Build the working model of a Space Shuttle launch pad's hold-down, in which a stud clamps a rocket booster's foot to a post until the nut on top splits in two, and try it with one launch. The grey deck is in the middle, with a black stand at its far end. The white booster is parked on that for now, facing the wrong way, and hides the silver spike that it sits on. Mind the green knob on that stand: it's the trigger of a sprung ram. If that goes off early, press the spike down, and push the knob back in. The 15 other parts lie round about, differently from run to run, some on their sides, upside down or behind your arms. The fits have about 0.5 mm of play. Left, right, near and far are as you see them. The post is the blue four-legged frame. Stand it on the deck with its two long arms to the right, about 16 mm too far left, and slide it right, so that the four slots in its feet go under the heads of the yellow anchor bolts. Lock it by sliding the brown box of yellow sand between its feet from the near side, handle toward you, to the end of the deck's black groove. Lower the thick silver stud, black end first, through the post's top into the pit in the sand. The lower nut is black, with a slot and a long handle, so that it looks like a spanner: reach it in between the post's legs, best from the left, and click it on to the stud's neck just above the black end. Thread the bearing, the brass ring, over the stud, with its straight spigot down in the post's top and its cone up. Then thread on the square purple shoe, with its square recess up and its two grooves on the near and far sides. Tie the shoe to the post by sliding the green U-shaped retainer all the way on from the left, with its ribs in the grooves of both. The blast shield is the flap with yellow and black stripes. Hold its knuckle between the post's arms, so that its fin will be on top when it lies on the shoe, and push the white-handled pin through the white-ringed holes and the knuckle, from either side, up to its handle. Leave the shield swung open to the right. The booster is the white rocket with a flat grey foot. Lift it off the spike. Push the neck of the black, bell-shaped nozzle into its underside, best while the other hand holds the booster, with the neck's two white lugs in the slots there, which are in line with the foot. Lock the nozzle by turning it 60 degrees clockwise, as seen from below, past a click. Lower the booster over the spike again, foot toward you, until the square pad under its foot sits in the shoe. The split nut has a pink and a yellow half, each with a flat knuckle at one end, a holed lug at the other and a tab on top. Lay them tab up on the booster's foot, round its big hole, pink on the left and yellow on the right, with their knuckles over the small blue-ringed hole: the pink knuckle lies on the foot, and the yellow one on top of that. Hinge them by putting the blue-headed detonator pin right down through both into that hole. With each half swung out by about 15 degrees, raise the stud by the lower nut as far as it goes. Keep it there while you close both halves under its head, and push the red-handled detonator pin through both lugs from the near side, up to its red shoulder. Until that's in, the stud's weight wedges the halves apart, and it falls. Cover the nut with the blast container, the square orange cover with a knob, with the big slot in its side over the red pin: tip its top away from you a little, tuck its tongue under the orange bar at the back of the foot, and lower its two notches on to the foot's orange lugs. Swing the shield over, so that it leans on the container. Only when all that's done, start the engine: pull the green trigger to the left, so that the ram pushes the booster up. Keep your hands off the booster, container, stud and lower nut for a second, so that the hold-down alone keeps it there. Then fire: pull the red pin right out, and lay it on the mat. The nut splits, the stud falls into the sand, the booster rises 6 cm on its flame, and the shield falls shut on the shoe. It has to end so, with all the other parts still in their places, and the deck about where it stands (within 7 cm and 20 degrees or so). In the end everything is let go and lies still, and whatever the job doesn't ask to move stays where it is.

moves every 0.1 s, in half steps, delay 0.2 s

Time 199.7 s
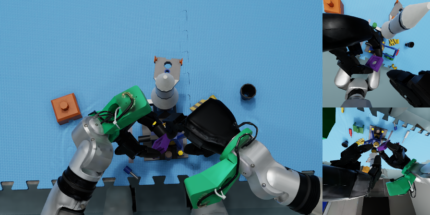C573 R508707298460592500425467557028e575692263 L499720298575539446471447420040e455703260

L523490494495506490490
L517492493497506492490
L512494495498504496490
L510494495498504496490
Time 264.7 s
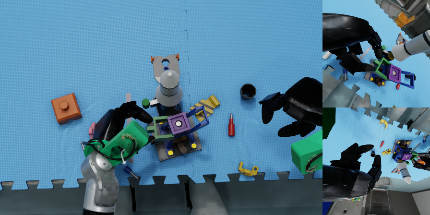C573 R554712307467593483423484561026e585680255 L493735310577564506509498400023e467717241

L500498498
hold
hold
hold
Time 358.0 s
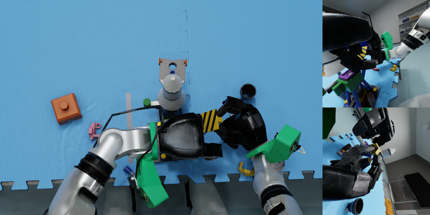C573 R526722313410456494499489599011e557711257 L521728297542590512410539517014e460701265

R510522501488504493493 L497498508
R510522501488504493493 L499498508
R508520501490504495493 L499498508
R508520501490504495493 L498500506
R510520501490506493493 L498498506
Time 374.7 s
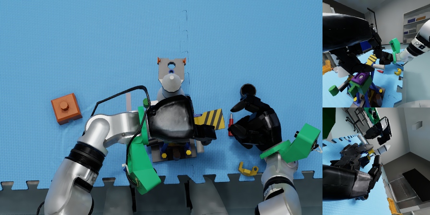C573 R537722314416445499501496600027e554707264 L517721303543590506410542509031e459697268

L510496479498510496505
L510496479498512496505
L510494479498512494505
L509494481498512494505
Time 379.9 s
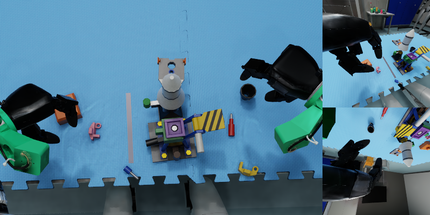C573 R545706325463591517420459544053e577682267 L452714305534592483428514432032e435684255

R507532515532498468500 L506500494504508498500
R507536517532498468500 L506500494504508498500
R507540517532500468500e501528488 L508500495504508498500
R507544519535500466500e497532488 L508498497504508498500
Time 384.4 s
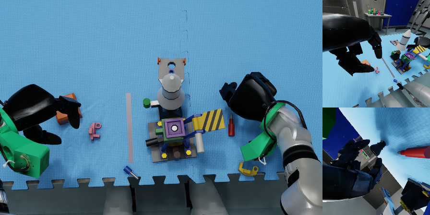C573 R548746337517577562404498528053e562697270 L453713305535592483426516435032e435685255

R504504498
R502504498
R504506496
hold
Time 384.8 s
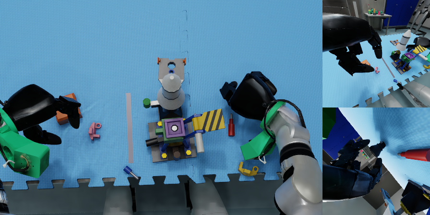C573 R549747337517577562404499529053e560697272 L453713305535592483426516435032e435685255

hold
R500504496500498496500
R498504496500496494500
R500506496
R500506496
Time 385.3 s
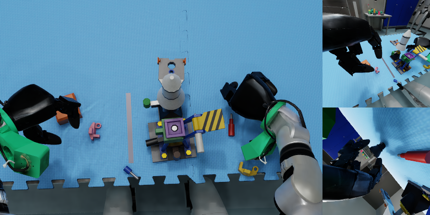C573 R549747337518576562404499528053e560697272 L453713305535592483426516435032e435685255

R504506496
R500504496
R502504496
R502504496
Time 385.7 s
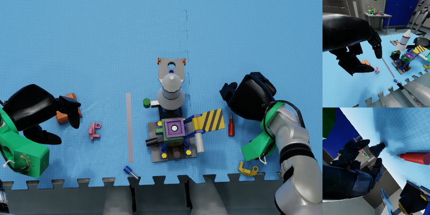C573 R549747337518576562404500527053e560697271 L453713305535592483426516435032e435685255

R502506496
R502506496
R502506496
R502506496
R500506496
R500506496
R500504496
R500504496
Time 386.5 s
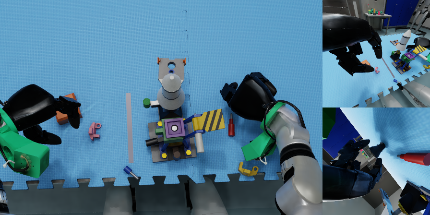C573 R549747337518576563404501527053e560697271 L453713305535592483426516435032e435685255

R500504496
R502506496498500500460
R502506496498500500460
R502506496498500500460
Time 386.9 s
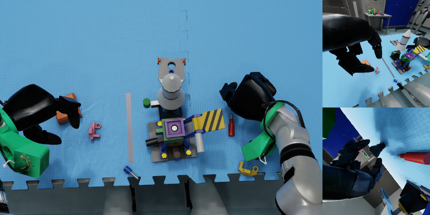C573 R549747337518576563404501527050e560697271 L453713305535592483426516435032e435685255

R500504498498500500469
R498504498498500500469
R498504498498500500469
hold
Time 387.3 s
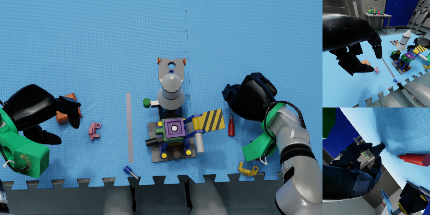C573 R549747337518576562404500528035e560697271 L453713305535592483426516435032e435685255

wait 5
R498472498
R500440498
R488450495
R484468503504498506490
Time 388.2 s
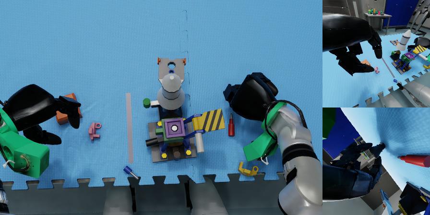C573 R551746337521576561404503528035e562696271 L453713305535592483426516435032e435685255

R490490503502500506490
R500494502
R502496502
R502494504
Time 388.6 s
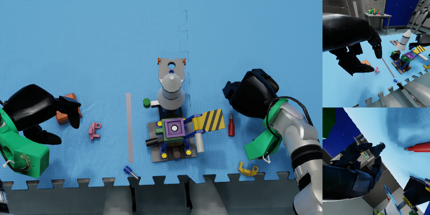C573 R549741336518577562404502526035e567695269 L453713305535592483426516435032e435685255

R502494502
R502494502
R502494504
R504494504
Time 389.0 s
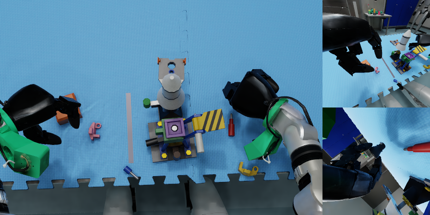C573 R549741336519577561404502526035e567695269 L453713305535592483426516435032e435685255

R504494504
R502492504
R502492504
R502492504 L515470481505498508529
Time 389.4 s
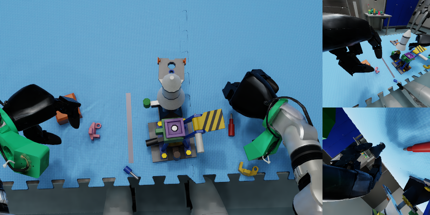C573 R548741336518577561404502526035e567695268 L453713305535592483426516435032e434684254

R502494504 L531438460509494515529
R502492504 L563434467514494521524
R502494502 L591440491520496522516
R502494502 L572462503517494519512
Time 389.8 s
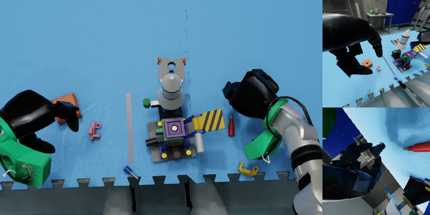C573 R548741336518577561404502527035e567695268 L454708300528595487427512433047e430680247

R502496502 L561472511518488525509
R506498502 L565474517522486530507
R504498502 L549480516518488525506
R504496502 L547490518518486527506
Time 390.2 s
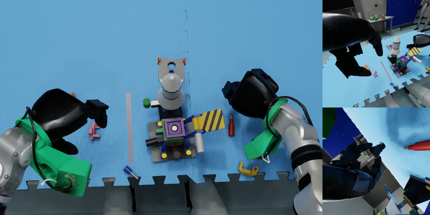C573 R548741336518577562404501526035e567695268 L468700300516599497428510432055e428674244

R502496502 L553490522520484532506
R502496502 L543490521518486525505
R502496502 L544494523518484527505
R502496502 L548494530520482530505
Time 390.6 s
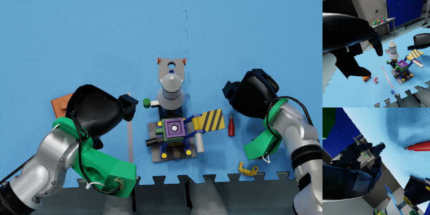C573 R548741336518577561404501527035e567695268 L479697302501600507428506430056e432674252

R502496502 L546490526520486524505
R502496502 L538498529520482526505
R504496502 L550496534522482528505
R504498502 L544490533522486524505
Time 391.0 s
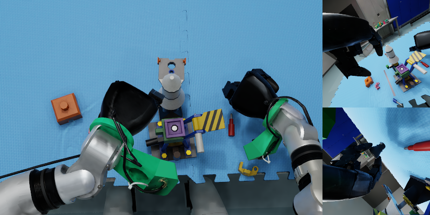C573 R548741336518577562404501526035e567695268 L488696305484598515432500427056e440674264

L537500537522482524505
L549500542524482526505
L551494536524488522505
L539500545525484520505
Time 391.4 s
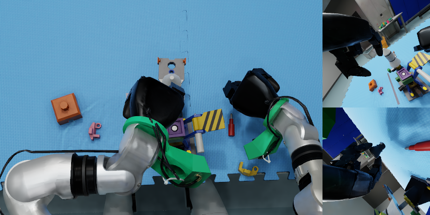C573 R549740337518577562404501527035e567695268 L497697309468592522436496423056e452671273

L544508549522486522505
L548508550522488522505
L526512552519488513505
L515512545517494509505
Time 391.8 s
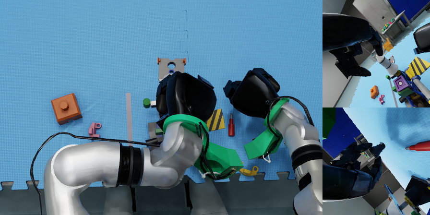C573 R549740337518577562404501527035e567695268 L507699314454584528441494420056e468670278

L509512541514496505505
L508508533512498505505
L504508524510500503505
L501506520508500501505
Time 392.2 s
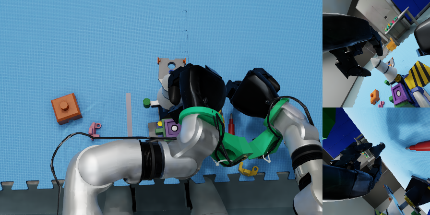C573 R549740337518576562404501527035e567695268 L510703320448580531444495417056e475673279

L499504516508500501505
L501504514506500500505
L501502514508500501505
L501504514506502500505
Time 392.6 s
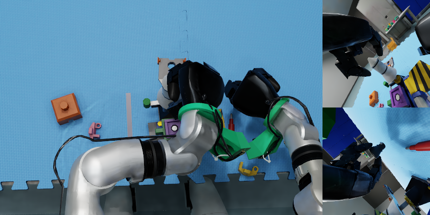C573 R549740337518577562404500527035e567695268 L509706323447579531445496417056e475675278

L501500512508502501505
L503496508506502500505
L506490506508500501505
L506490506506500500505
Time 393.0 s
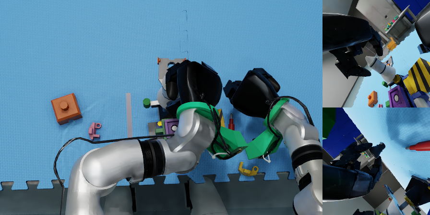C573 R549740337518577562404500527035e567695268 L509709324447579531445496417056e475677278

L506490504506502500505
L504490506506502500505
L506490504506502500505
L506488504506500500505
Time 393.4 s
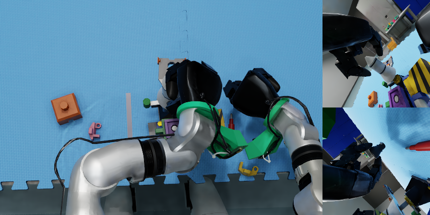C573 R549740337518577562404500527035e567695268 L509709324446578531445496417056e476677278

L506488504506500498505
L506490504506502498505
L506488504508502499505
L506488506508500499505
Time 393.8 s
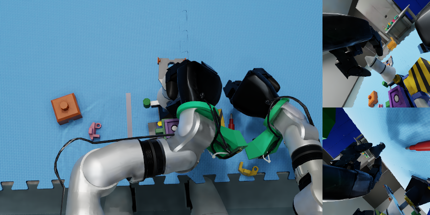C573 R549740337518577562404500527035e567695268 L509709324446578531445495417056e476677278

L506488504508500499505
L506488506508500501505
L506488506508500501505
L504488506506502500505
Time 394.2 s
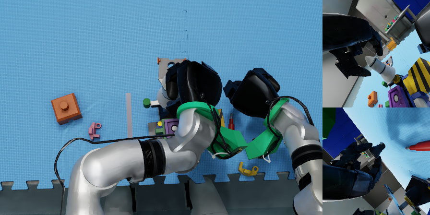C573 R549740337518577562404500527035e567695268 L509709324446579531445495417056e476677278

L504488506506502500505
L506488504506502500505
L508488505508502499505
L508488505508502499505
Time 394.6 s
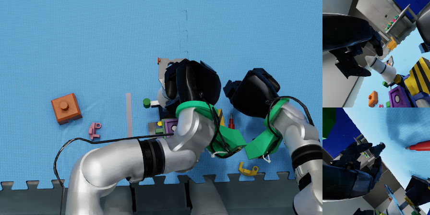C573 R549740337518577562404500527035e567695268 L508709325446578531445495416056e475677278

L506488504508500499505
L506486504508500499505
L506486504508500499505
L508488505508502501505
L506488506508502501505
L506486506508502501505
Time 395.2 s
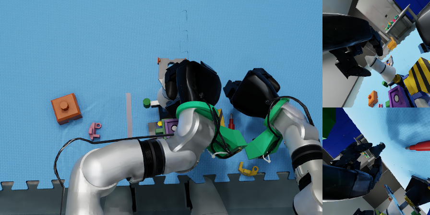C573 R549740337518577562404500527035e567695268 L508709324446579531445495416056e475677278

L506486504508502501505
L506486506508502501505
L499494512508500499505
L493500518508498499505
L495498516508498499505
L495496516508498499505
L495498516508498499505
L493500516508498499505
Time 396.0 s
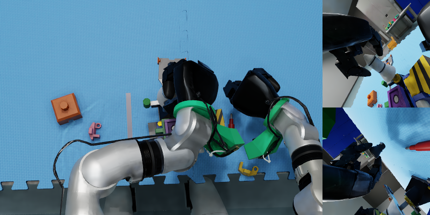C573 R549740337518577562404500527035e567695268 L507711325446579531446496416056e475678278

L497494514508500499505
L499496512508500501505
L497498512506500500505
L495500512506500500505
